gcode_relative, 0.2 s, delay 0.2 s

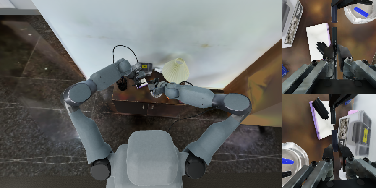R 586 -55 83, 61 38 -69, 69 17 71, 11. L 572 21 85, 11 -39 -92, -97 -26 0, 8. Camera 18 37 1114, 41 -1 -91, -1 -100 1

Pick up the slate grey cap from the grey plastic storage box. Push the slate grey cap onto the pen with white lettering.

T1 G91 G1 X-3.1 Y14.0 Z0.3 A0.1 B0.1 C0.0 S0.0
T2 G91 G1 X0.0 Y0.0 Z0.0 A0.0 B0.0 C0.0 S0.0
